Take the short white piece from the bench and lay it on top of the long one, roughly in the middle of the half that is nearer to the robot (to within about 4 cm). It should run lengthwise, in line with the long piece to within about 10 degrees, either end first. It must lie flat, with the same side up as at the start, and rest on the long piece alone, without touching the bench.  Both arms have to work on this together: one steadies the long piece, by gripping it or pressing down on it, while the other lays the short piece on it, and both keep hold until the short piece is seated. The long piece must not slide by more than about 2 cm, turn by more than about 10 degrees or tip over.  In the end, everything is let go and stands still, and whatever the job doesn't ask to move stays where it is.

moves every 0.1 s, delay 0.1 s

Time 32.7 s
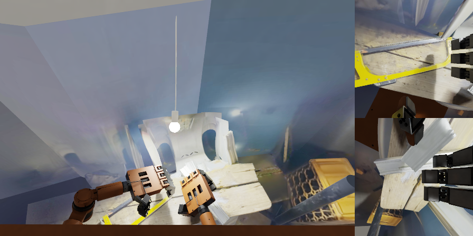C548 R530724314551583478446511417031e568629211 L467712308461585464518545588114e415637226 E500548

R507499497500508500500 L509500505
R507499497500508500500 L509500505e498501504
R508499497500509501500e499500502 L511501506e498501506
R509500497500510501500e501502503 L513500507
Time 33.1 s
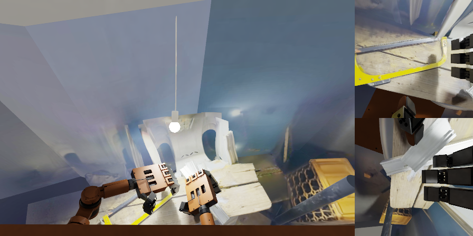C548 R533723313548583471435511424031e564627211 L472712310461585465518545588114e417637229 E500548

R507501497499508501500 L509500505
R508499498499507500500 L510500506
R509500497500509500500 L512501507
R508500497500510500500 L512501507e498501507
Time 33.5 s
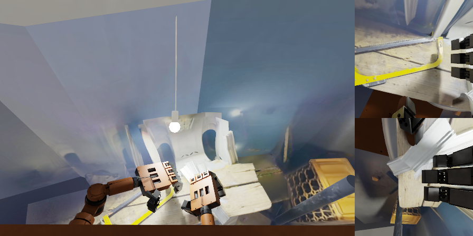C548 R537724311543583465427510433031e563627212 L476713312461585464518545588114e418637232 E500548

R507499498500508500500e502503504 L509500505e494501505
R507499498500508501500e504504504 L510500506
R509501497500509501500 L511501506
R510500497499510500500 L511501506500499500500
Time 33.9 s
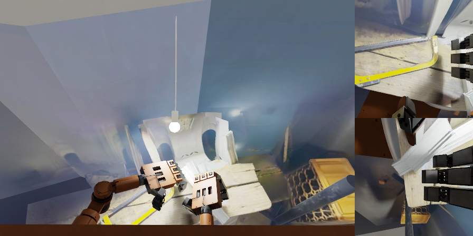C548 R540724310538583459418509443031e562627214 L481713314461585464518545587114e419637235 E500548

R508500497499507500500 L509500506
R506500498500507500500e503504506 L510500505e495501508
R509502497500509500500e504505510 L512501506e494501510
R510502498500510501500 L512501507
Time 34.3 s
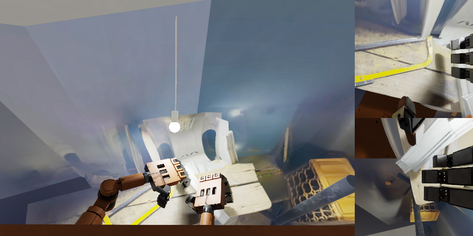C548 R543724309532583454412509454031e561627217 L487713317462585464517545588114e420636238 E500548

R508501498500508500500 L509500506
R504505499500505500500 L509500505
R502509500500503500500e505506513 L512500506
R503511499500503500500e507507514 L513501507e499499512
